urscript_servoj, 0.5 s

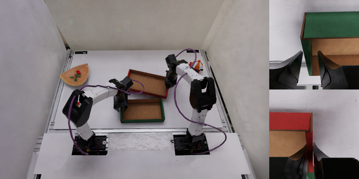R joints 13 112 87 -53 2 28, 371 -203 43, 20 1 -98, -24 -97 -6, 8. L joints -39 98 65 -55 -1 -40, 203 117 31, 3 -1 -100, 3 -100 1, 36. Camera -181 18 937, 51 1 -86, 0 -100 -1
servoj([0.2333, 1.9632, 1.5170, -0.9278, 0.0306, 0.4869]) # right
rq_move(231) # right
servoj([-0.6840, 1.7134, 1.1416, -0.9668, -0.0100, -0.7028]) # left
rq_move(150) # left

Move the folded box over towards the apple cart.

servoj([0.2349, 1.9329, 1.5565, -0.9675, 0.0294, 0.4888]) # right
rq_move(255) # right
servoj([-0.6844, 1.6149, 1.3963, -1.2971, -0.0025, -0.7035]) # left
rq_move(149) # left
